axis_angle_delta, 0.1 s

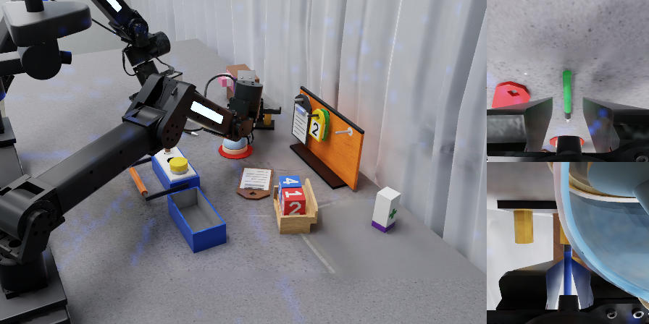R 598 174 69, 52 82 -22, -85 53 -1, 9. L 415 288 36, 22 -45 -86, 89 45 0, 32. Camera 23 -833 611, 41 74 -53, 87 -49 0

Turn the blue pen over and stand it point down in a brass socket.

right position: 0.0 0.0 0.0; gripper: 0.0
left position: 0.3 -0.4 -0.7; rotation: 0.64 -0.29 0.71 0.5; gripper: 3.4
